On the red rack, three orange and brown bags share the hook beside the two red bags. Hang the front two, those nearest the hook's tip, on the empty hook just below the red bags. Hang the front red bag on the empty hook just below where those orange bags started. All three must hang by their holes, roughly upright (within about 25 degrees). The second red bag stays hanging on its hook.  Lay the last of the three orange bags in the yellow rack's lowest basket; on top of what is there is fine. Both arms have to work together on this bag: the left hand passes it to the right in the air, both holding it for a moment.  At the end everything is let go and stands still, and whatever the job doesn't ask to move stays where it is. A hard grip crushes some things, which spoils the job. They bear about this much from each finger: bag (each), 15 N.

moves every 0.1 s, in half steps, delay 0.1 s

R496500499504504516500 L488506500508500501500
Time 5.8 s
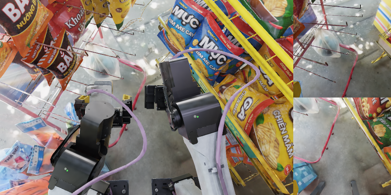C570 R522642306497587549600502504094 L477643305501553585600499500095

R491498497506508529500 L476512500518500501500
R489494496510512543500 L465514499526500500500
R483484496516512550500 L464502503533500501500
R478480499518512554500 L469490511536502501500
R474478502518510556500 L474488514539504502500
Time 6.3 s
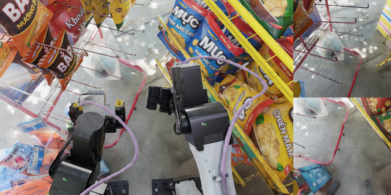C570 R523644304485585551598519497094 L471648303499546589600499502095

R474478504516510556500 L474488514539504502500
R475476506517510558500 L474486514541504502500
R475474506519510558500 L474484514541504502495
R474470504519510558500 L473480510541506502495
R474468504519508558500 L473476510541506504500
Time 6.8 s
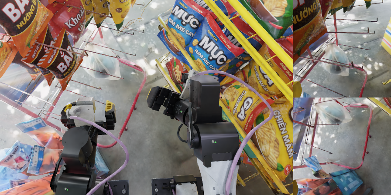C570 R521644302465573559586550489094 L463652303496529596600499505092

R477464506519508558500 L473472510543506504500
R479464505519508558500 L473472510543508504500
R481464505519506558500 L473470508543508506500
R482460503519506558500 L473466508543508506500
R484458502521504558500 L477462507542510508500
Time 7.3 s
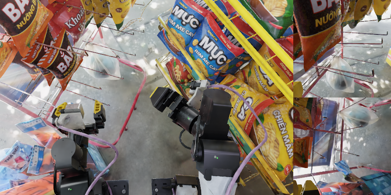C570 R519644301450555567563576485094 L454655304493511599600497508090

R486456500520504556500 L475460508542510508500
R488454498520504556500 L475460510539510506500
R488456500516500540500 L489464508531510505500
R492456499516500538500 L495464509527510504495
R494458499515500534500 L497460509527510506495
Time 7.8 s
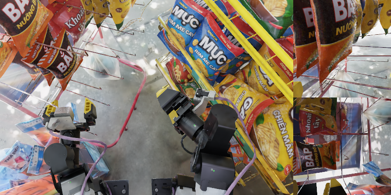C570 R518642300441533573535593487094 L447654306494495600600498506089

R498468498513500534500 L489470510523506505500
R498472498512500525500 L493478507517504504500
R498466498513498522500 L495478505517504504500
R499466496515498520500 L495474505517504504500
R501470494513500522500 L489480506516502502500
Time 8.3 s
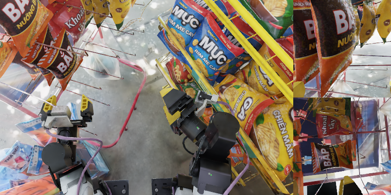C570 R518640300438520576518598488094 L445652308496487599600499504086

R501472494511500523500 L489486508514502500500
R499472494513500518500 L492484503514502502500
R499472496512498512500 L496482499512502502500
R500474498511498506500 L499482496510502502500
R500478498510498502500 L501484494509502503500
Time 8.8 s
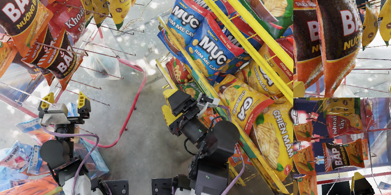C570 R518639299437511577506599490094 L443652310497484599600498503086

R500484498510500501500 L501488496506502501500
R500486498508500499500 L499492496
R500490498508500499500 L499496496
R500492498
R500494498
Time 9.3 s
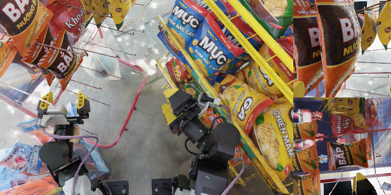C570 R518637299436507577505600494094 L443651310498481598600499502086

hold
hold
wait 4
L486500502500514500495
L474500504500528500495
L483490533502528502500
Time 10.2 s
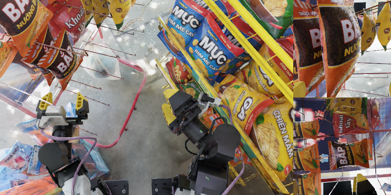C570 R518636299436507577505600495094 L439651309499481598600498501082

L510476565502528502500
L530454562509522507500
L525442559514512512500
L512456555511504508500
L507472558507500505500
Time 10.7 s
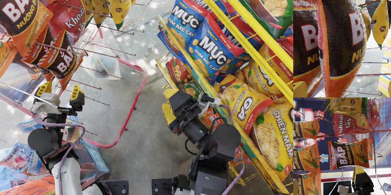C570 R518636299436507577505600495094 L440651319511483598599496488082

L501476546505496505500
L498474539505494505500
L497474535505494507500
L497480535505496505500
L499486533503496504500
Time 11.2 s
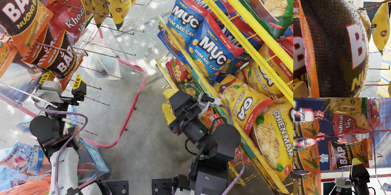C570 R518636299436507577505600495094 L441649326512482598599496487082

L498486529503496504500
L500480526505496505500
L500480526505498505500
L500484524503498506500
L501484520503498506500
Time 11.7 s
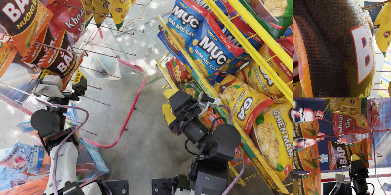C570 R518636299436507577505600495094 L441649330511483598599496488082

L500484516503498506500
L502488514503498506495
L500490512503498504495
L500490512503498504495
L502490512503498504495
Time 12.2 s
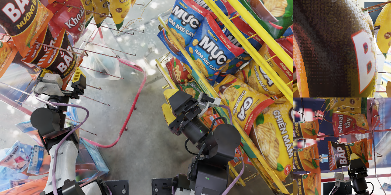C570 R518636299436507577505600495094 L441648331511482598599496488077

L501490510503498504495
L501492506503498504495
L498498502500500502495
L500500500500500500495
L500500500500500500495
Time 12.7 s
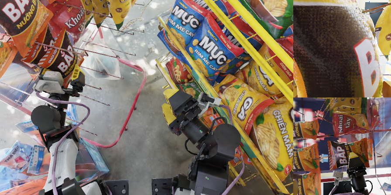C570 R518636299436507577505600495094 L441647332511481598599498489068

L500500500500500500495
L500500500500500500495
L500500500500500500495
L500500500500500500495
L500500500500500500507
